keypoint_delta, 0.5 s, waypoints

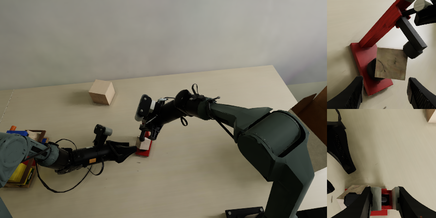R -71 602 349, -63 76 12, 18 -1 98, 31. L -127 659 282, 77 49 41, 63 -58 -52, 51. Camera 723, 0 82 57, 100 0 0

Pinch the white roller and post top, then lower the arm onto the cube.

R499498494500501502498501494 L500495500505492498502499503
